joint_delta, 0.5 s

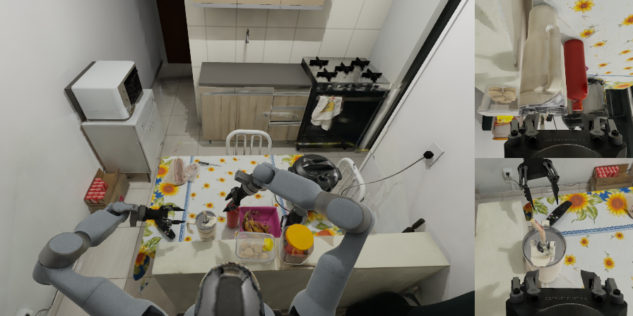R joints -113 -68 73 89 95 -24 -44, 508 17 365, 8 54 -84, 99 -14 0, 61. L joints 127 31 -49 -78 86 31 -64, 506 226 273, 15 -91 -37, 99 16 2, 62. Camera -101 3 1313, 70 -4 -72, -3 -100 3

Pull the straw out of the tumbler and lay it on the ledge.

R500500500500500500500501 L548378428320522556655499
